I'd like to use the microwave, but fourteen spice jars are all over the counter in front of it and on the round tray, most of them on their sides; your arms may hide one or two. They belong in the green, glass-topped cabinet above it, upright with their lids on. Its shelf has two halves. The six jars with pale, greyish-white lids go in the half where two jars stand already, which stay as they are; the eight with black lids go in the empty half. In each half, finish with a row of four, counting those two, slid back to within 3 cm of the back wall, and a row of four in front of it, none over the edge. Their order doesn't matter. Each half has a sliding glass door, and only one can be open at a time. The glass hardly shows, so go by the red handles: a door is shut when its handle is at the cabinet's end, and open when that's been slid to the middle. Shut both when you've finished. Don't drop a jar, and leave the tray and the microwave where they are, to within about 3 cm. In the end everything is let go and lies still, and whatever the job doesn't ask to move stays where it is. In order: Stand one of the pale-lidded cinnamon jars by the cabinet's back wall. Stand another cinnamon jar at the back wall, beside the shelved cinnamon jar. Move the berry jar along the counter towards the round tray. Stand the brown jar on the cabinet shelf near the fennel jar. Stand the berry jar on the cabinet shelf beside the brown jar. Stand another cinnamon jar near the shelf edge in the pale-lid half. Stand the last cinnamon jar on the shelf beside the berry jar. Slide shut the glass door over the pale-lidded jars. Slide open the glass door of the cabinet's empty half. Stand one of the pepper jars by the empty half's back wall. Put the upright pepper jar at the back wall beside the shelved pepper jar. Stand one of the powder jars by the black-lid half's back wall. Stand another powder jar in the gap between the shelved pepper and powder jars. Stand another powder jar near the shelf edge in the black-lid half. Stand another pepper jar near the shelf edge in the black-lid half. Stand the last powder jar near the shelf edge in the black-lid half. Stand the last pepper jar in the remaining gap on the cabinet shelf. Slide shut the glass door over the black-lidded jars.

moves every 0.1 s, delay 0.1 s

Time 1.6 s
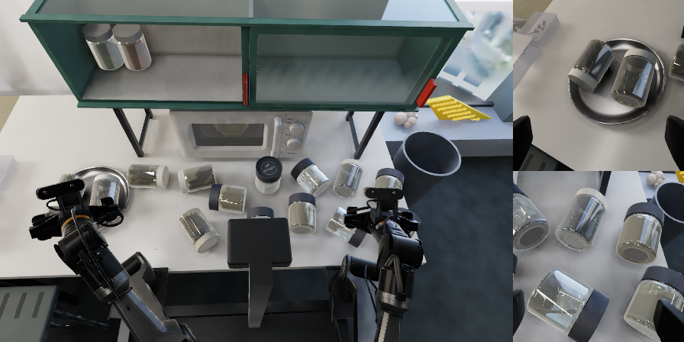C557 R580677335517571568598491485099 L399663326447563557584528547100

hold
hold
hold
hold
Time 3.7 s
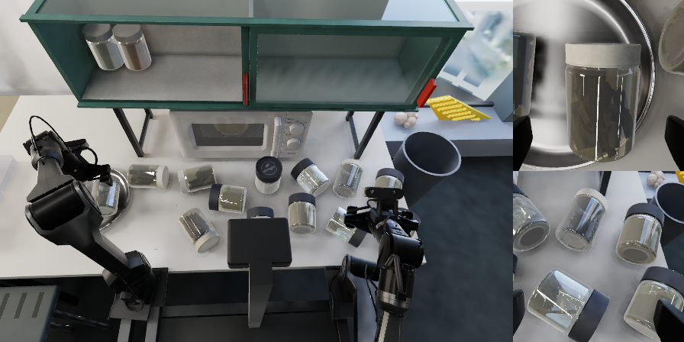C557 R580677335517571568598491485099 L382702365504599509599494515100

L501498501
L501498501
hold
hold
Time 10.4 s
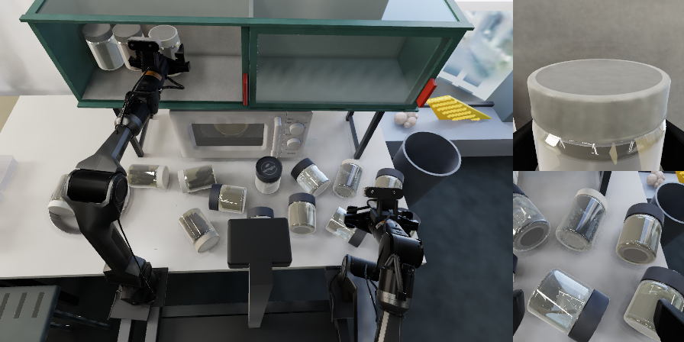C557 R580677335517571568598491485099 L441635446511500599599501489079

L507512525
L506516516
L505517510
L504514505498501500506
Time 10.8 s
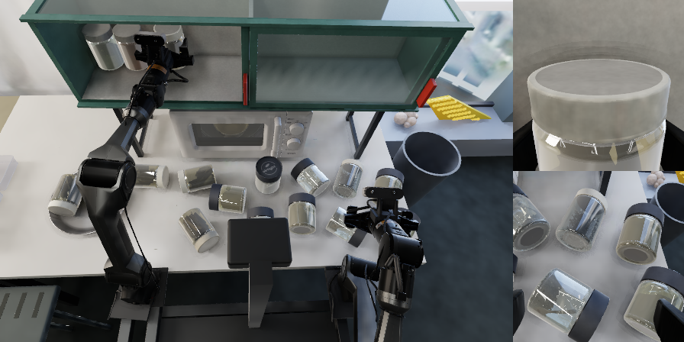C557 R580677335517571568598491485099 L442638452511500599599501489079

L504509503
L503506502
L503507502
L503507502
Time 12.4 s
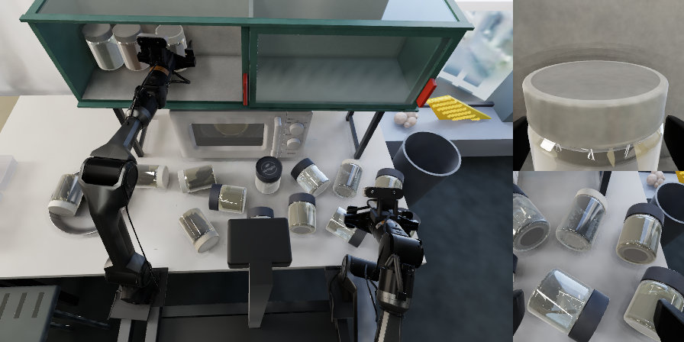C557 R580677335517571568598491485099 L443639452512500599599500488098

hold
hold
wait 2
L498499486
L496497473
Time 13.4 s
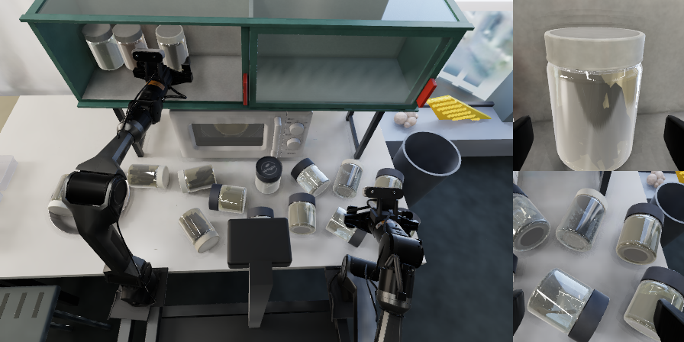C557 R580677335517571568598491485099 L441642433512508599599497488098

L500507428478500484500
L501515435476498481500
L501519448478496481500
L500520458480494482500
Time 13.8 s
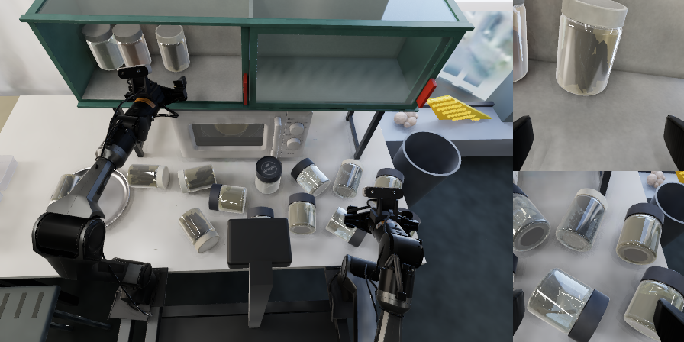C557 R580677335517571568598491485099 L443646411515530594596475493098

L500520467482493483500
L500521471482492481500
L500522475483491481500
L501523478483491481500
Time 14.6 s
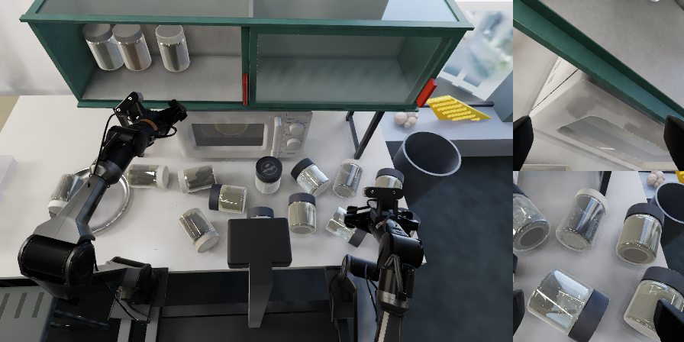C557 R580677335517571568598491485099 L445664394516562577574441532098

L504534484478482478500
L504536485477482479500
L504538487476480480500
L504538487475480481500
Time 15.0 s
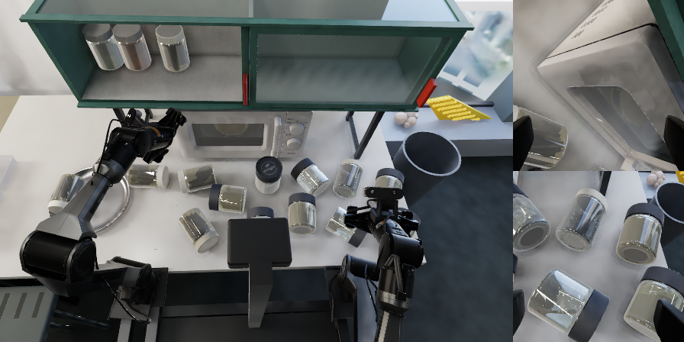C557 R580677335517571568598491485099 L447674388518575564549437560098

L503538488475478483500
L503537488476478484500
L502535489476476485500
L502534489476476486500
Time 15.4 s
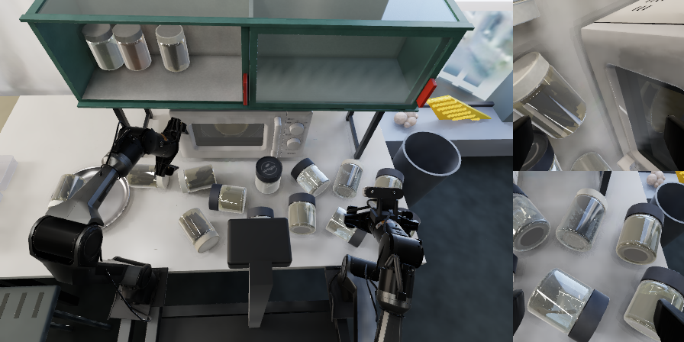C557 R580677335517571568598491485099 L450686384520586546521450584098

L501534489476475487500
L502533490476474488500
L502531490477473490500
L502531490476473491500
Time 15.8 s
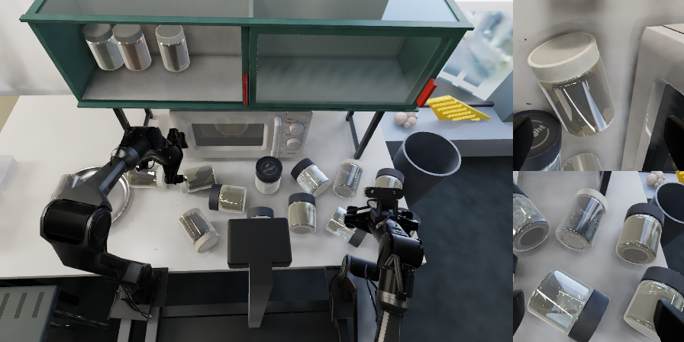C557 R580677335517571568598491485099 L452698379522594527490474596098

L500519494484482494500
L499508498492490497500
L499500501498496499500
L498498502
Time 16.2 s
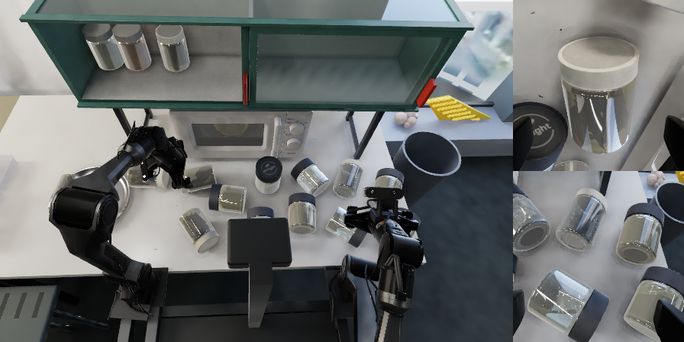C557 R580677335517571568598491485099 L452703378523596519475487596098

L498499502
L498498503
L498499502
hold
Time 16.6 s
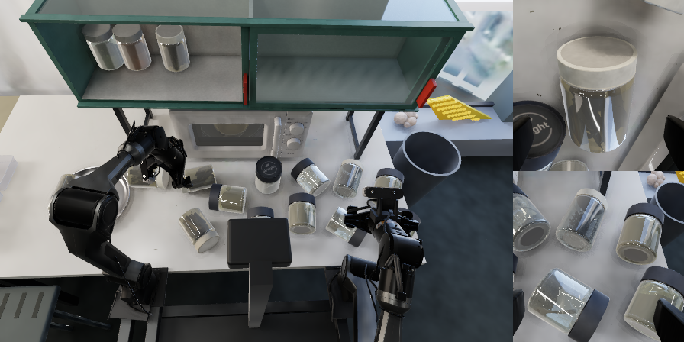C557 R580677335517571568598491485099 L452702378523595519474487596098

hold
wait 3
L503514502
L506528504
L508539505
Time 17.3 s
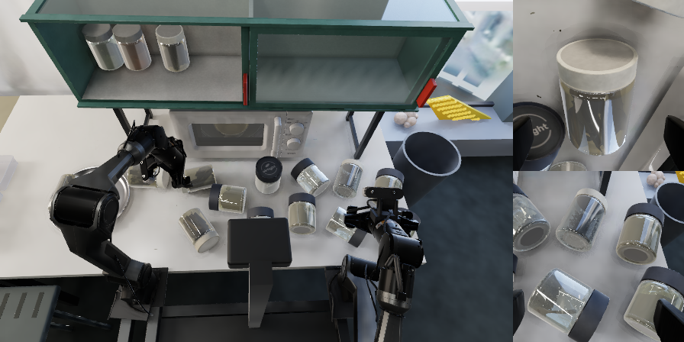C557 R580677335517571568598491485099 L452705378522596518473489596098

L510543507
L511538507
L511533507501501501500
L508524505
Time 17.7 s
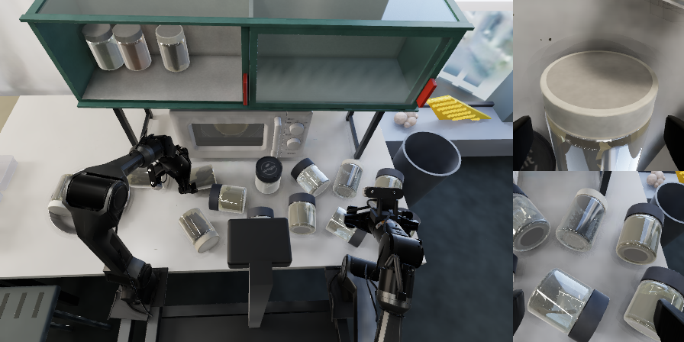C557 R580677335517571568598491485099 L454718381522596517472489595098

L506518502
L504510500502501500492
L503505499501501500492
L503503499501501500495
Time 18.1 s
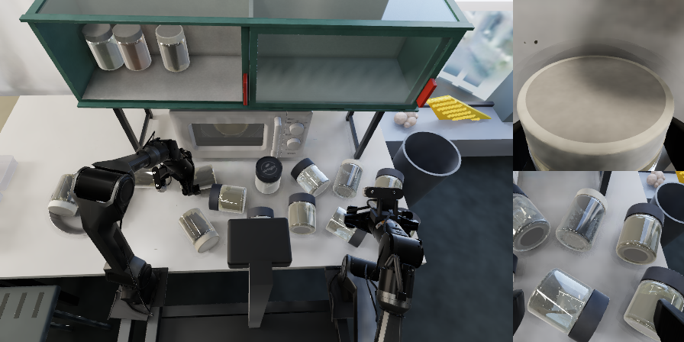C557 R580677335517571568598491485099 L455722382521596518471489595091

L503503498
L503502498
L503502498
L502502498501501500460
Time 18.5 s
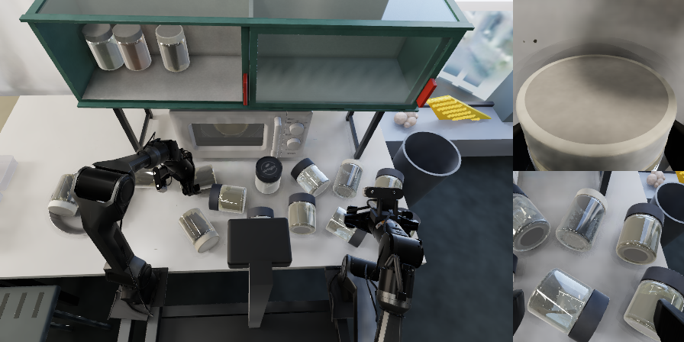C557 R580677335517571568598491485099 L456722382521596518472489595091

L501501499500501500460
L500500500500501500460
L500500499500500500460
L500493500500500500460
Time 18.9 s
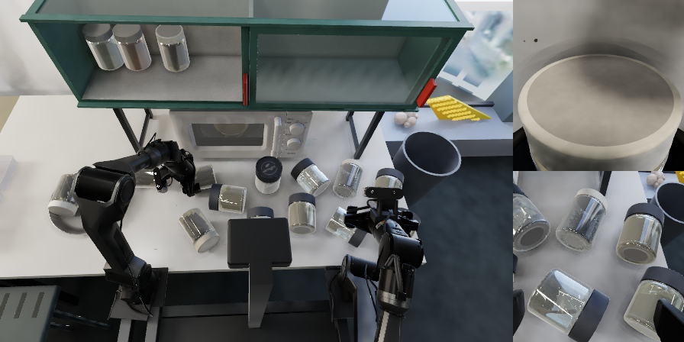C557 R580677335517571568598491485099 L456723382522596518472488595079

L500486500
L501470501503502500490
L502454504506503501490
L503435509515509503490
L504424511521515506490
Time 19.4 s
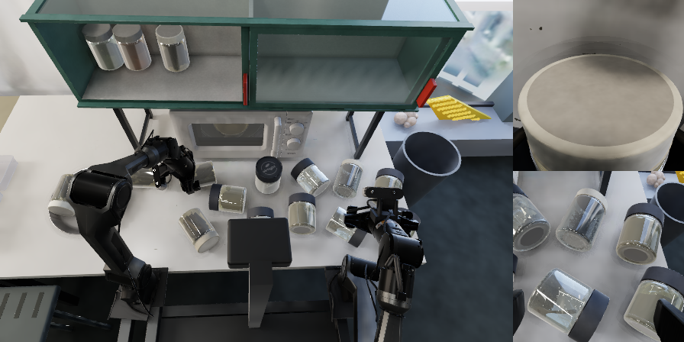C557 R580677335517571568598491485099 L457713382522595522476483596079

L505420511526519509490
L505420510528521511490
L505422509529521512490
L504423509529521513490
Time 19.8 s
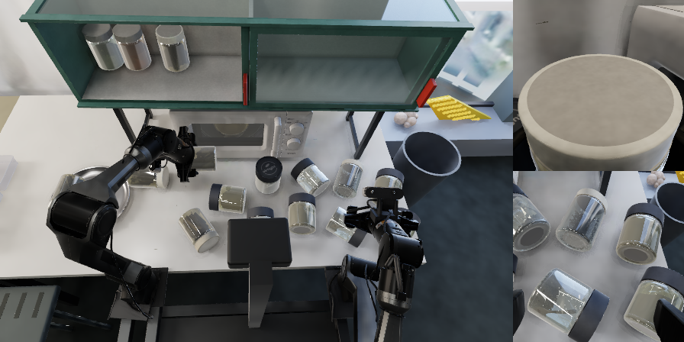C557 R580677335517571568598491485099 L459690385520588542501457590079

L504427509529519514490
L503430510528518514490
L503432511528516514490
L503432513528516514490
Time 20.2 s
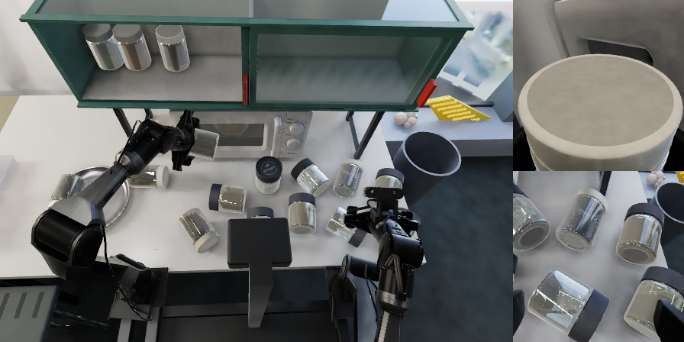C557 R580677335517571568598491485099 L461672387518577561528437572079

L502448510521510509490
L500465507514505504490
L499478504508502501490
L498482503506501500490
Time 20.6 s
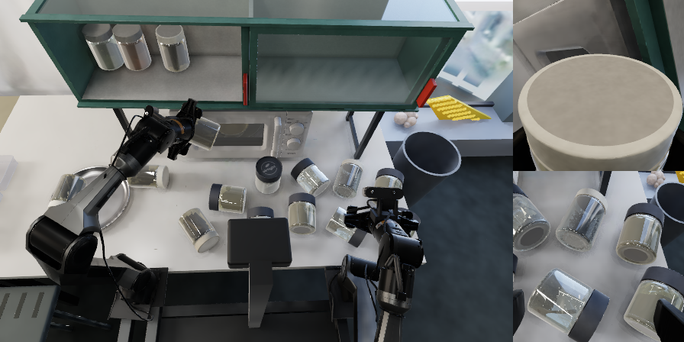C557 R580677335517571568598491485099 L461664389518570569540431560079

L498482502506500499490
L499482502505500499490
L499485502505500499490
L499490502503500499490
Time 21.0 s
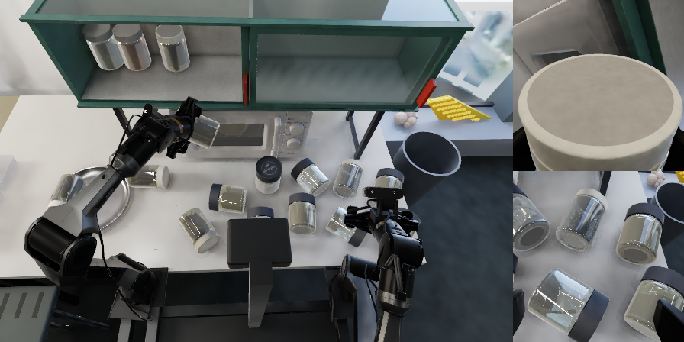C557 R580677335517571568598491485099 L461661390518568571540429558079

L500495501
L500498501
hold
hold
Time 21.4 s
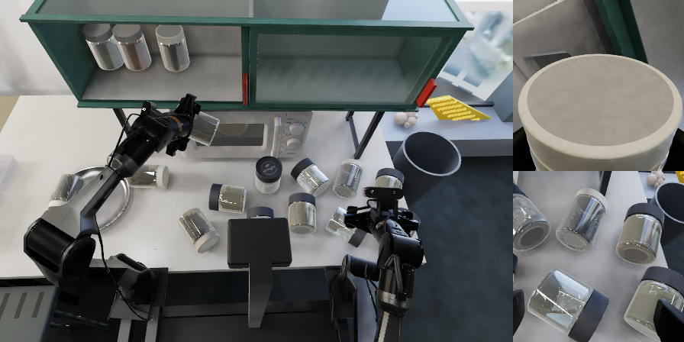C557 R580677335517571568598491485099 L461659390519567572540428557079

hold
L502486505507504505490
L505470511515508511490
L507456516521511517490
L508450520525512520490
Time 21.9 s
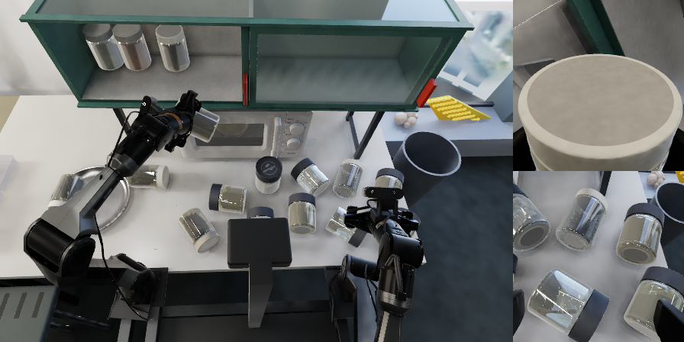C557 R580677335517571568598491485099 L462652393518559579550426545079

L508455522524512524490
L509462525523511527490
L509472527520509530490
L509479529518508531490
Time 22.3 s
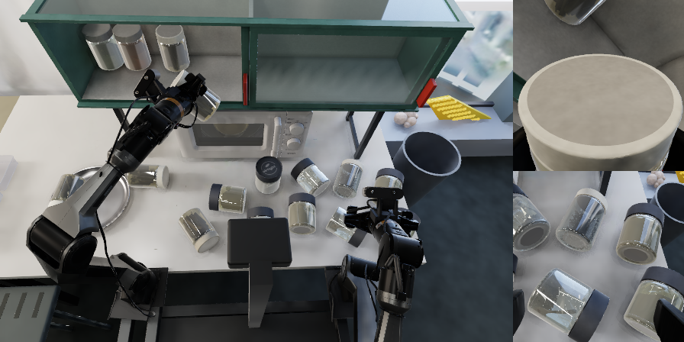C557 R580677335517571568598491485099 L463636401515541590573435518079

L510486531516506533490
L510490533514506534490
L511496536512504534490
L511500539510504535490
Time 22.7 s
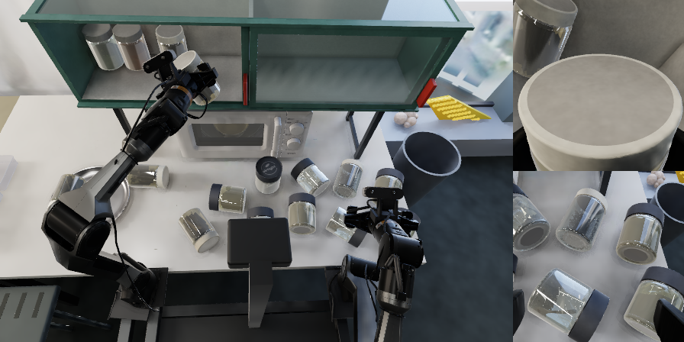C557 R580677335517571568598491485099 L465631411508530595593464503079

L510504537508502529490
L509507534505501524490
L507507529503500516490
L506507526501499512490
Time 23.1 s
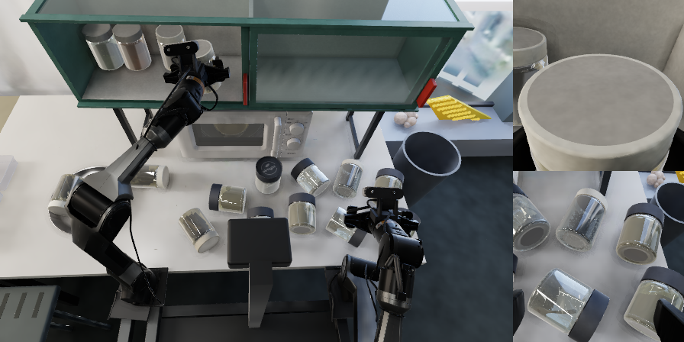C557 R580677335517571568598491485099 L469632422504525597600491498079

L505507527500498509490
L505507528500498507490
L504510529499497505490
L504512529498496503490
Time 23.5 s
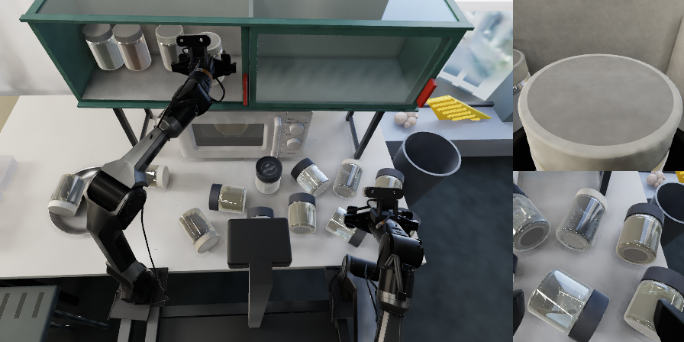C557 R580677335517571568598491485099 L472631431503523597600499497079

L504512531497496502490
L503512532497497501490
L499511535497498501490
L497511537497498500490
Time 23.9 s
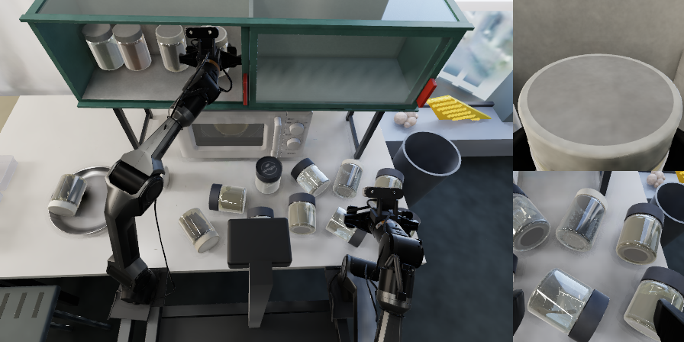C557 R580677335517571568598491485099 L474633442501523597600500499079

L495514533498498500490
L496517527497498501490
L497519518497498501490
L497518510497498501490
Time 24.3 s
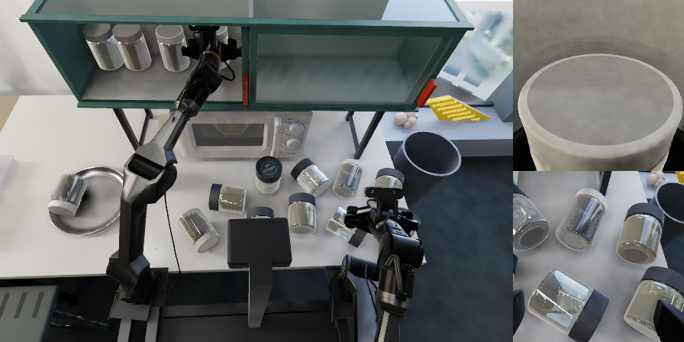C557 R580677335517571568598491485099 L474636451500524597600501499079

L497514505498499500506
L497509503
L498508502
L498505502
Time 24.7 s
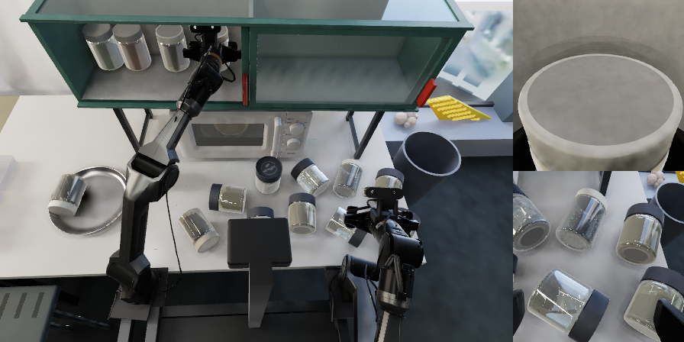C557 R580677335517571568598491485099 L474638452500525597600501500079

L497504502
L497503502499499500514
L498503501
L499503501500499500515
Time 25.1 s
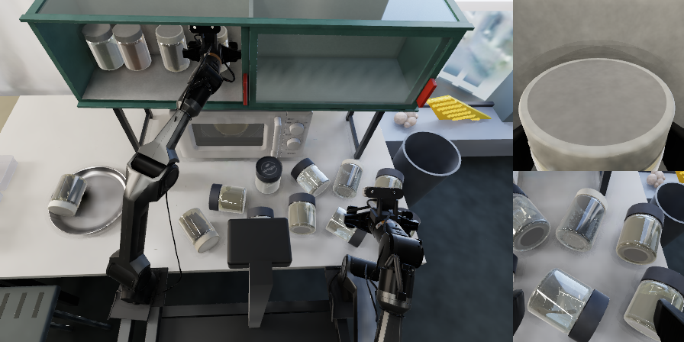C557 R580677335517571568598491485099 L473638452500525597600501500091

L499503501499499500508
L500504501
L500504500
L500505500
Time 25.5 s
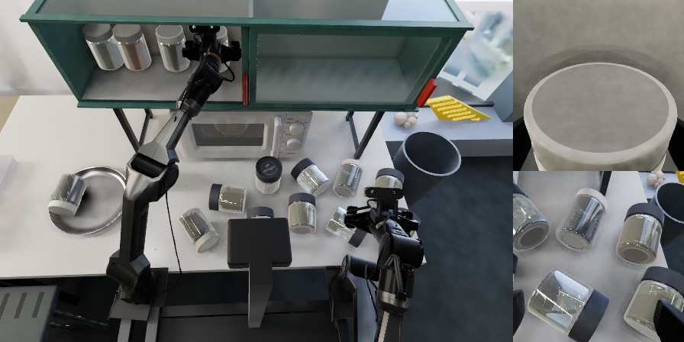C557 R580677335517571568598491485099 L473638452499524597600501500098

L500505500
L500505500
L500504501
L500503501
hold
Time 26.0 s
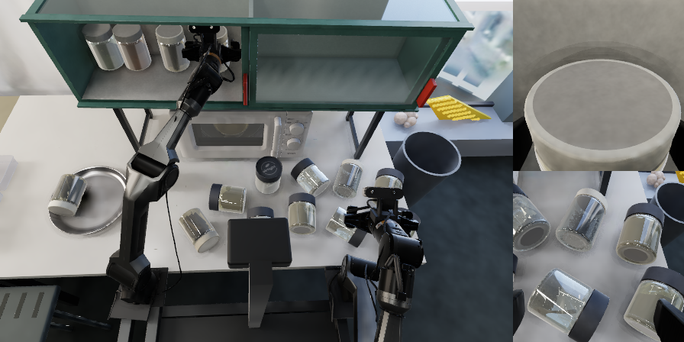C557 R580677335517571568598491485099 L473639452499526597600501501098

hold
L500498500
L500498500
hold
hold
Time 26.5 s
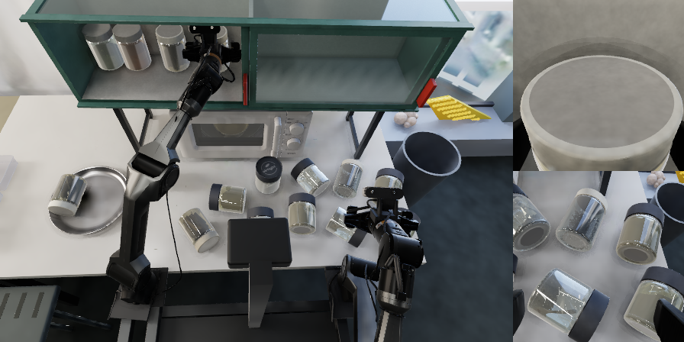C557 R580677335517571568598491485099 L473639452499526597600501501098

hold
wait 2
R501506512492501505500 L500498487
R502511524484503509500 L500496474498500500500
R504517537478505512500 L498492463
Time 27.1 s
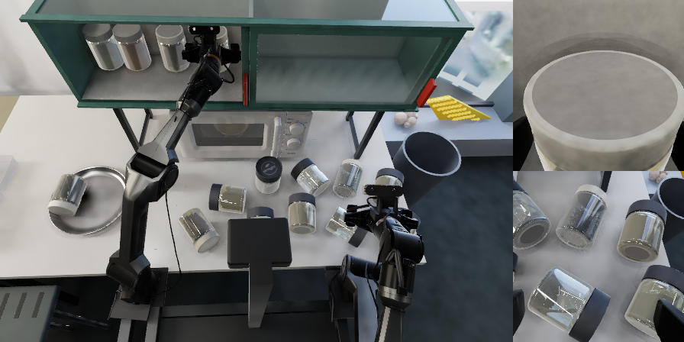C557 R580679338514578561599493485099 L472641450497528596600502502098

R504518545477507513500 L500485456500501499500
R507520551478508511500 L490494451497499496500
R507522555479509510500 L481505449493496494500
R507525559481509508500 L478517441489494493500
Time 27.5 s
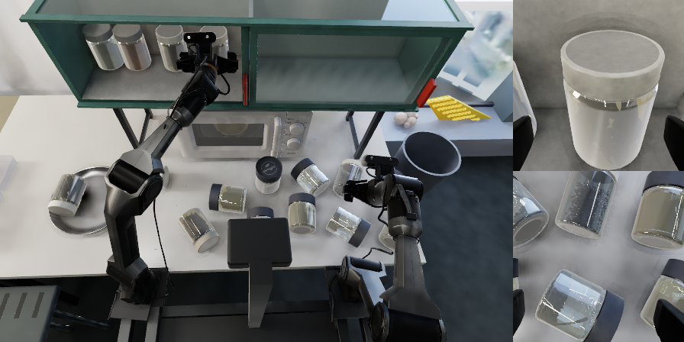C557 R582686354507594534597501477099 L469639435497532595600499503098

R506527563483510507500 L479524434486492493500
R506527562486510505500 L485529429484492492500
R505525559490510503500 L490532428483493491500
R505523552493509501500 L495538428482493488500
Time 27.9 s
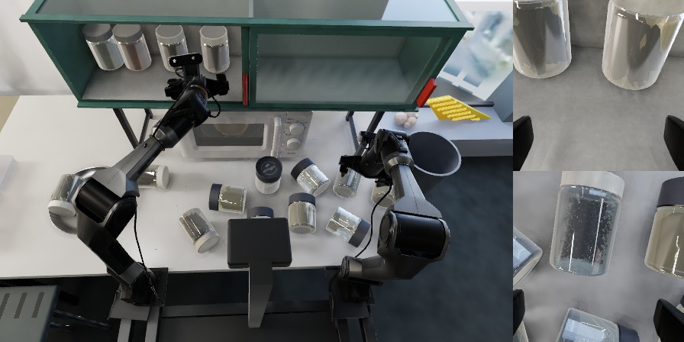C557 R584696375503599514594502466099 L464647412492548587599493513098

R504521547494508500500 L497544428481493487500
R503513529496505499500 L499548429480492486500
R501505512498502499500 L499550431479492487500
L499551432479492487500
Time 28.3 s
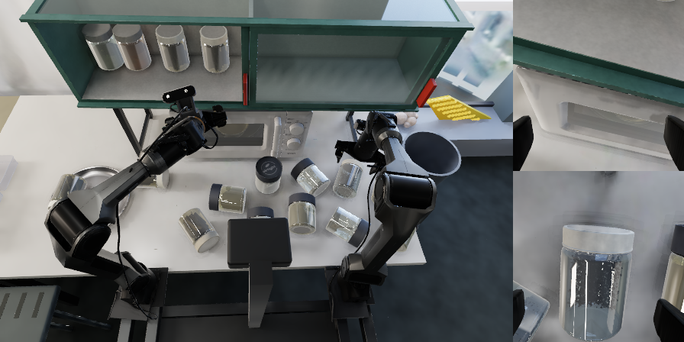C557 R584702388503600509591501459099 L464662389494566574596482523098

R500498498 L499552432479492488500
R499498498 L499552431478491490500
R499499498 L499552431478491492500
R499499498 L498551430477491494500
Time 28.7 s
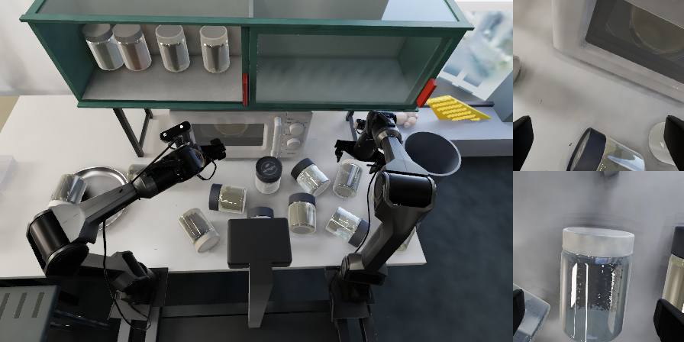C557 R584702388503600509591501459099 L465678366498583556590478537098

R500499498 L497551430477491495500
L495550431477491497500
L494549431478490499500
L493542439480491501500
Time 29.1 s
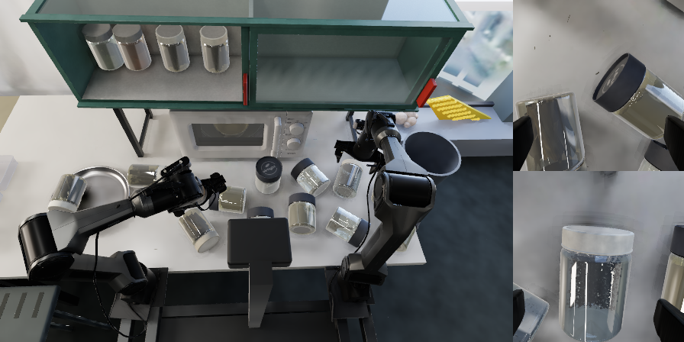C557 R584702388504600508591500460099 L466694344499594534585483549098

L492535446483492502500
L493521466489495502500
L494511482494497502500
L495505493498499502500
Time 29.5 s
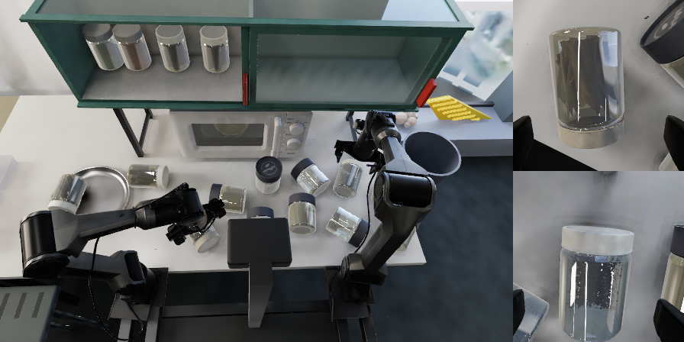C557 R584701388504600509591500460099 L466702332497598520582491557098

L495504495
L494503496
L494503496
L495503497
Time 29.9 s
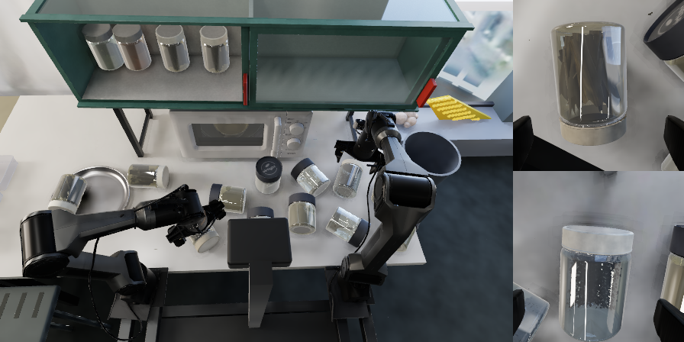C557 R584701387504600509591500460099 L466702331496598520582492557098

L497501498
hold
hold
hold
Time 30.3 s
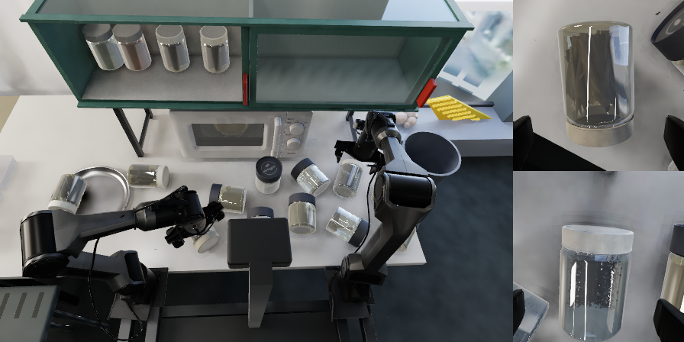C557 R584701387504600508591500460099 L465702330495598519582493557098

hold
R501514501 L502511503498498506500
R503528501501500499500 L504522506496497512500
R503539504 L504530508495496516500
R504545508 L503531510495496516500
R503541509 L500531510497497510500
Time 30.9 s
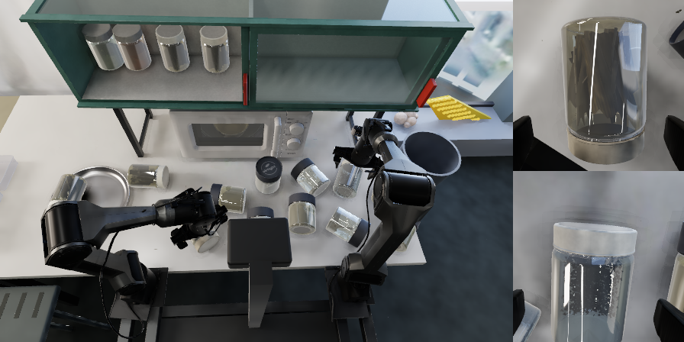C557 R585711387504600508592499460099 L465711331479597513580509559098

R503536508 L498531509499498504500
R502527507 L498528508
R502520506 L497525507
R501513504501500500491 L498519506
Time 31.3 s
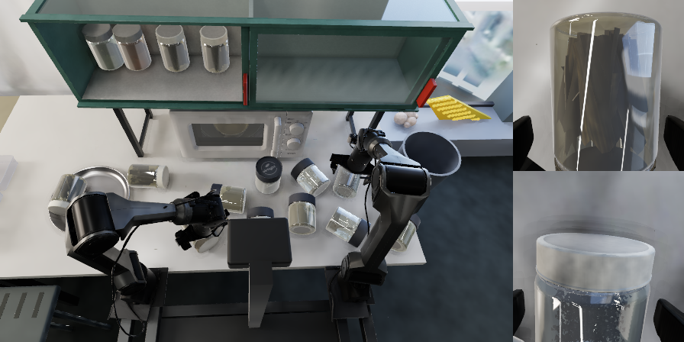C557 R585720388504600509592499460099 L464719333475596511579513560098

R501508503501500500491 L498515505
R501506502501500500460 L499510504500500500492
R501505502500500500460 L500507503500500500492
R501504502500500500460 L500505503500500500460
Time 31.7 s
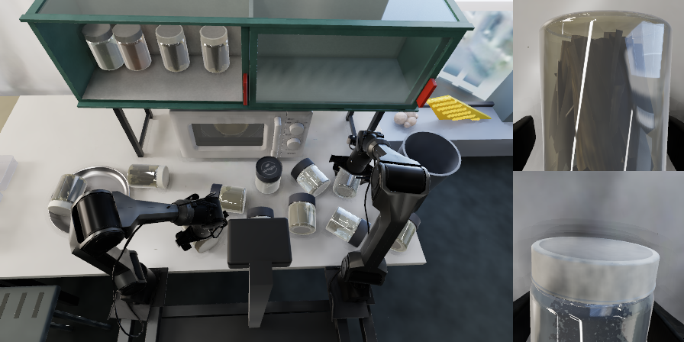C557 R585721388505599509592500460079 L463722333476596512579513560091

R501504502500500500460 L500504503500500500460
R501497502500500500460 L500504503500500500460
R501489502 L500504502500499500460
R498474498500497498490 L500498502500500500460
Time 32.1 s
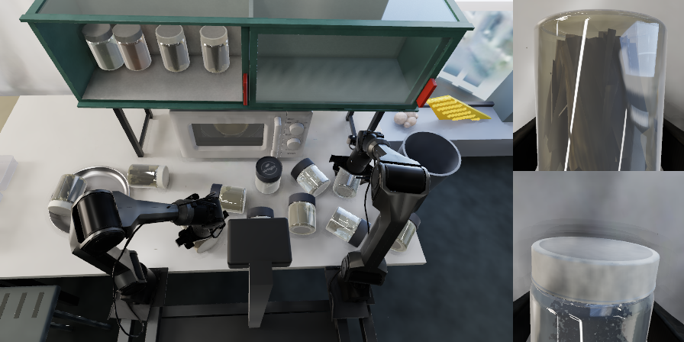C557 R585721388505599509592500460079 L463722334476596512579512560079

R495459494500494496490 L500491502
R480446484501487494490 L498477505500504500490
R466439478502483493490 L497463509501508500490
R450445472503481495490 L492453519503518499490
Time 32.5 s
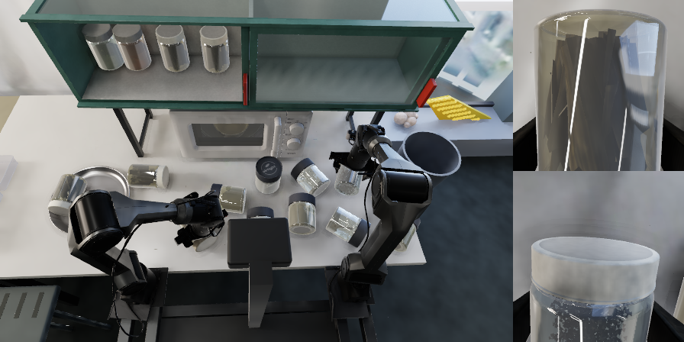C557 R580707385509599511595495470079 L462717335476596513581513558079

R439453468503482498490 L488451526505526498490
R431467466502484503490 L485452532508532500490
R427476467501485506490 L484454535510534502490
R424484467500486509490 L484455535511534505490
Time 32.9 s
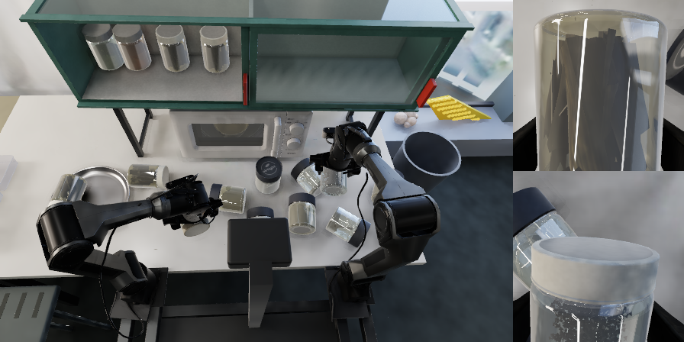C557 R559695374506599516600495492079 L457704344483595525595509531079

R421489467499487511490 L483455534512533507490
R420492465497488511490 L482455533512532510490
R421493464496488511490 L481456532512531512490
R421493463495488510490 L481456531512530515490
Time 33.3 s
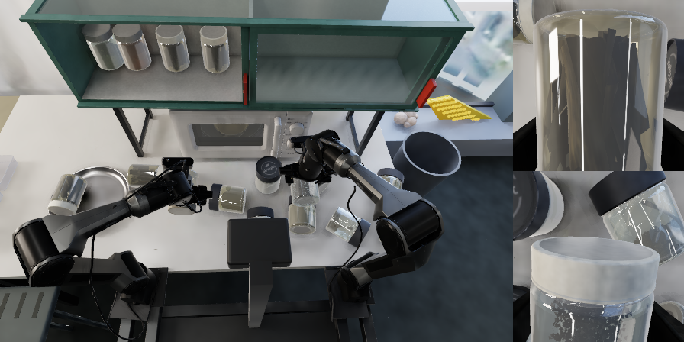C557 R533694363494599513600505508079 L451692354485590540598518496079

R421494464494488509490 L481455530512530516490
R423498465494488506490 L481455530512528518490
R427501465494488505490 L480455529512527520490
R437503468496490503490 L480455528512525522490
